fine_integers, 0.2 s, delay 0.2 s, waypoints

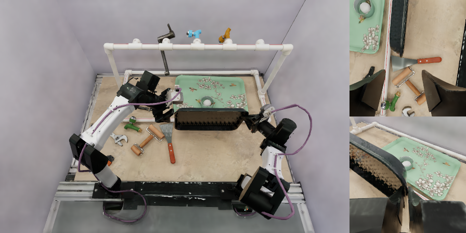R 310 -325 201, 82 57 -10, 57 -82 3, 7. L 294 38 262, 13 -68 -72, -99 -11 -7, 68. Camera -164 -8 998, 51 2 -86, 1 -100 -2
30971,-32486,20125,-19791,-6524,-18051,735,29420,3824,26246,18797,-17377,8266,6834

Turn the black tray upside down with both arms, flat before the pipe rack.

31026,-32581,20144,-19873,-6488,-17989,0,29459,3818,26284,18808,-17311,8373,6818
